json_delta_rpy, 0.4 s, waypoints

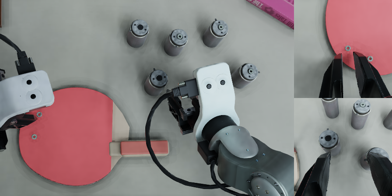R 324 -184 66, 73 20 -66, 25 -97 -2, 47. L 301 49 33, 12 -48 -87, -97 -24 0, 13. Camera 147 -3 733, 24 -17 -96, -6 -98 16

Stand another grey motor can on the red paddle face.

{"right": {"position": {"x": -30.3, "y": 17.6, "z": -5.8}, "rotation": {"roll": 2.7, "pitch": -13.8, "yaw": -1.0}, "grip": 0.59}, "left": {"position": {"x": 0.2, "y": -0.1, "z": 0.1}}}
